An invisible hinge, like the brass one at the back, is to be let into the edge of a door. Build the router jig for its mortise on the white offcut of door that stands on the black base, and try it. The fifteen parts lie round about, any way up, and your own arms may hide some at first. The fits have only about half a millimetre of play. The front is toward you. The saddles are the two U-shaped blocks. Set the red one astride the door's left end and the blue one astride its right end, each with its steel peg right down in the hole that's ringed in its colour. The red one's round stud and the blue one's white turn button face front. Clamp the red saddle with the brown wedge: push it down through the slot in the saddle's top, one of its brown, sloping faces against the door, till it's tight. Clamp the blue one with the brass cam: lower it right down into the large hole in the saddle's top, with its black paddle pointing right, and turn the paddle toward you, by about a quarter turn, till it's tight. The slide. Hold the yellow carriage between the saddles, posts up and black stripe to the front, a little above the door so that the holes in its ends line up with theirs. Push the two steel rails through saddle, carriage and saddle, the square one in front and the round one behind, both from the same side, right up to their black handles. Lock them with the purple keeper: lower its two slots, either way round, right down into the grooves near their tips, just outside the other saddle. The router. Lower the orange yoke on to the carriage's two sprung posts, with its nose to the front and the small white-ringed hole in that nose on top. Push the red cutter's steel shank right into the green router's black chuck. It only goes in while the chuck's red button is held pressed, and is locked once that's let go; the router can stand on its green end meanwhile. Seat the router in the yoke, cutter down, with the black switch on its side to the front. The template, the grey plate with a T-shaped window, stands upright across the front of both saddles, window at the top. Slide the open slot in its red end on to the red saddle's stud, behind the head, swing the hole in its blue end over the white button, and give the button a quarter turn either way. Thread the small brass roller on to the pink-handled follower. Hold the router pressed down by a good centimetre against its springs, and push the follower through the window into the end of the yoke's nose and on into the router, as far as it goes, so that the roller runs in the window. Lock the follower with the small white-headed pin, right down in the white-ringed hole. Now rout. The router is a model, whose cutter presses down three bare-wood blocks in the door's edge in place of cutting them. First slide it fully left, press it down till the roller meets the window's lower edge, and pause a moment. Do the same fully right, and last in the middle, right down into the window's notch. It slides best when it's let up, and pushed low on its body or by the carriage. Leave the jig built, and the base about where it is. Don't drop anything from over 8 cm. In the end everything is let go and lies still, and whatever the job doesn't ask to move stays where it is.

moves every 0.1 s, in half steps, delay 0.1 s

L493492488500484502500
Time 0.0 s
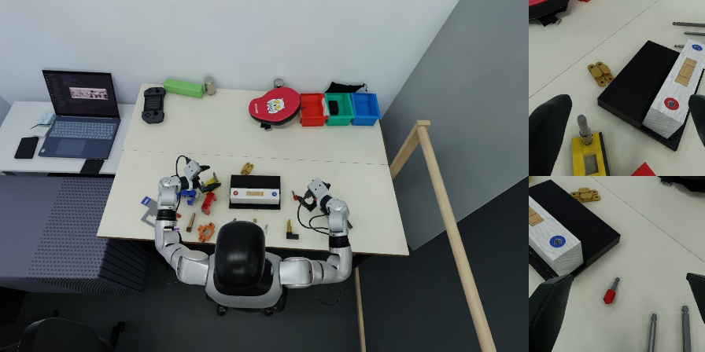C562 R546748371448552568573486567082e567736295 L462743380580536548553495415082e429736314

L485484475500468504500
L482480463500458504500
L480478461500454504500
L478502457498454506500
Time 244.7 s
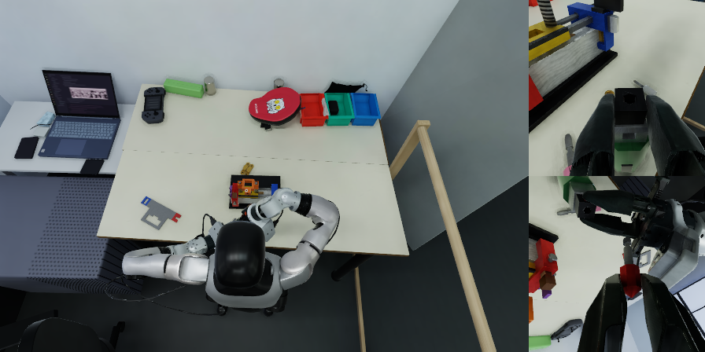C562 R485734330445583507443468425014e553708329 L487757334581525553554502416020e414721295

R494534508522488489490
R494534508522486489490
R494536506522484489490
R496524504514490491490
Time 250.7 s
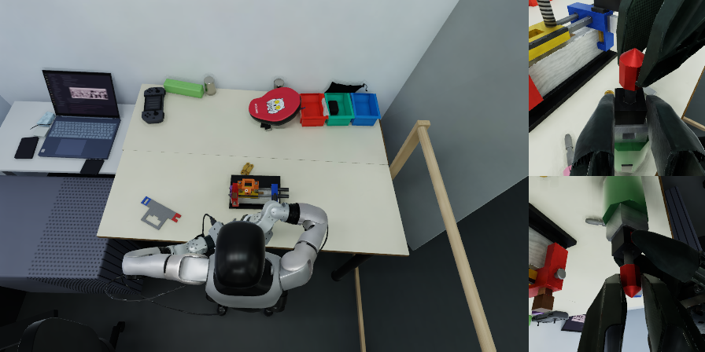C562 R484753333453585524452498412014e548721329 L487757334581525553554502416020e414721295

R500504496
hold
hold
hold
hold
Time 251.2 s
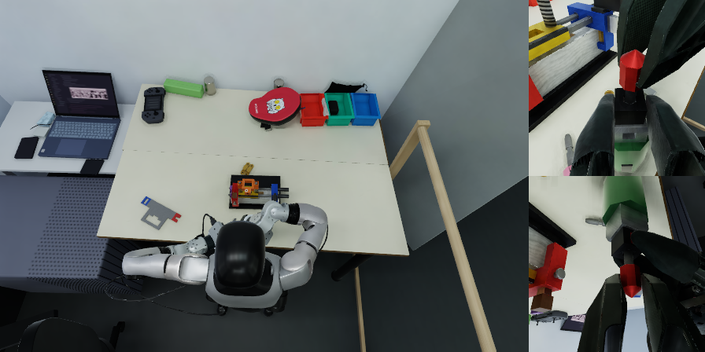C562 R484753333453585524453499412014e548721329 L487757334581525553554502416020e414721295

R500502498 L500500500500500500515
R500500498 L500500500500500500515
L498500500500498500512
hold
hold
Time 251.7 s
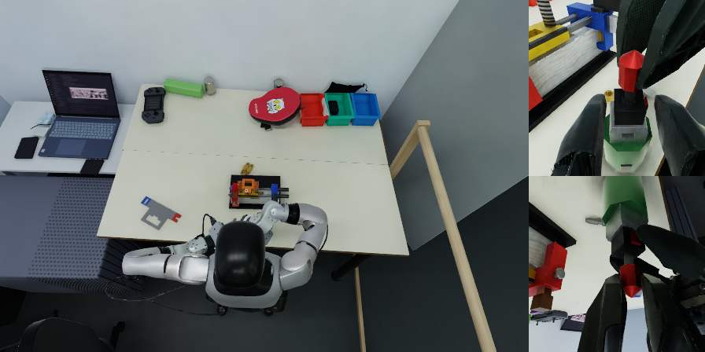C562 R484753333453585524453499412014e548721329 L487757334581525553554501416033e414721295

hold
hold
R500492500
R500486500
R498486500
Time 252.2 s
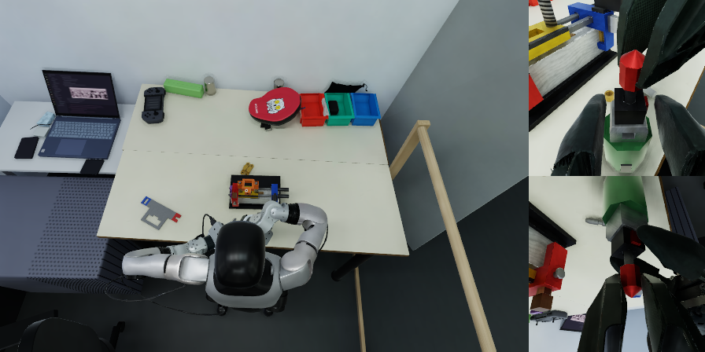C562 R484753333453585524453499412014e548721329 L487757334581524553555501416033e414721295

R500490502
R500492504
R498492504
R498492504
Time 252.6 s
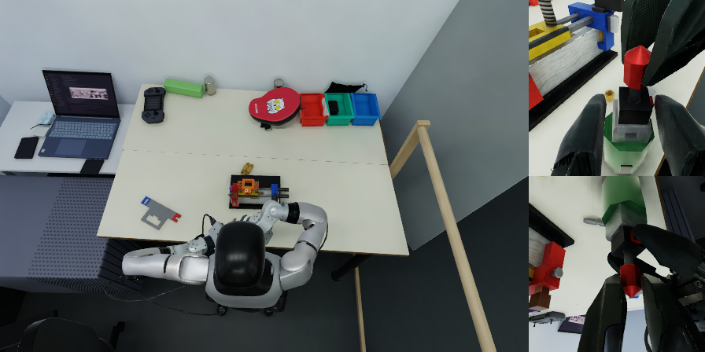C562 R484752332454586523454498411014e547720330 L487757334581525553555501416033e414721295

R498492504
R498492504
R498494504
R500496502
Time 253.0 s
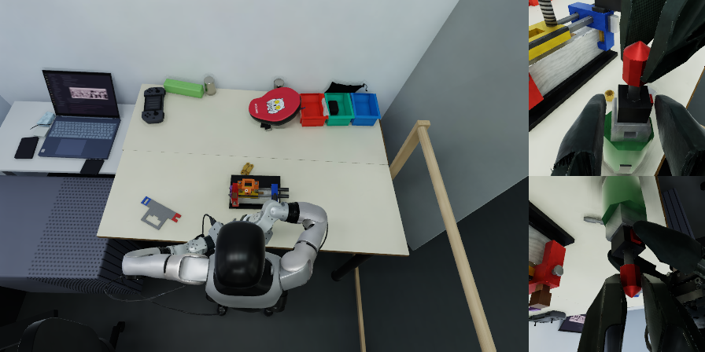C562 R484752332453585523454498411014e547719330 L487757334581525553555501416033e414721295

hold
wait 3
R500506500
R500512500
R500512500
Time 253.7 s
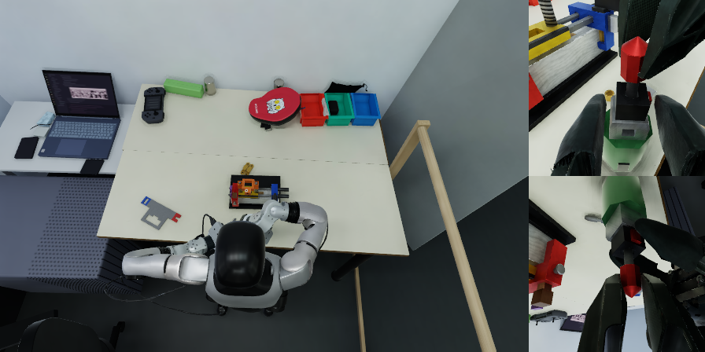C562 R484752333453585523453498412014e548719330 L487757334581525553555501416033e414721295

R498508502
R498504500
R500504498
R500504500
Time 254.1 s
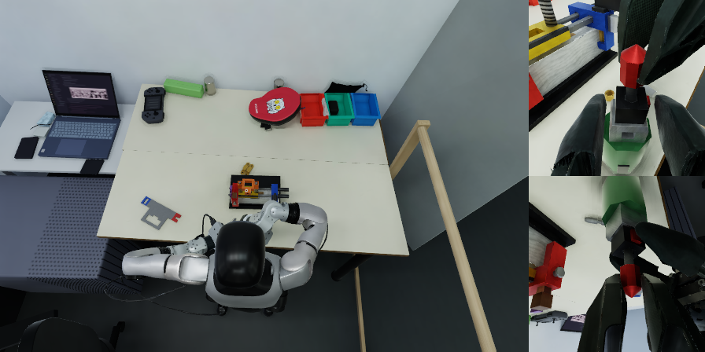C562 R484752333453585523453498412014e548720330 L487757334581525553555501416033e414721295

R500504500
hold
hold
hold
R500500498500500500514
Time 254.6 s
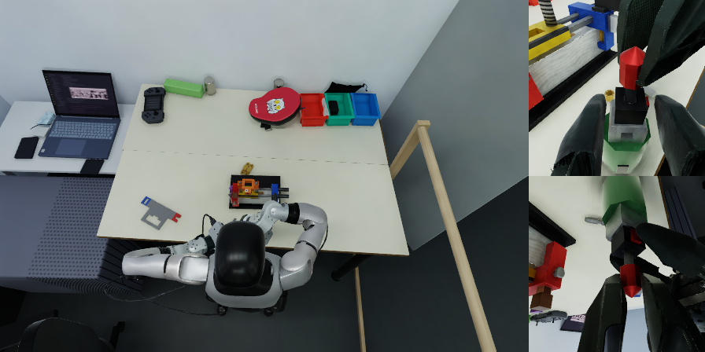C562 R484753333453585524453499412014e548720330 L487757334581525553555501416033e414721295

R500498498500502500509
R500498498500502500506
hold
hold
